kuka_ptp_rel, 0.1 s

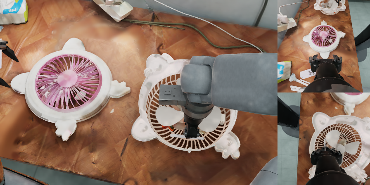R joints 34 73 -114 91 50 -27 -31, 436 -130 23, 1 0 -100, 96 29 1, 6. L joints -38 -14 115 -86 -42 3 45, 409 393 59, 13 -41 -90, -96 -29 0, 86. Camera 16 -161 986, 45 19 -87, 39 -92 0

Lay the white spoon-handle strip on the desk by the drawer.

R: PTP_REL {A1 0.98, A2 -0.53, A3 0.22, A4 1.14, A5 0.83, A6 -0.83, A7 -0.28}
R: GRIP(0.0)
L: GRIP(85.7)
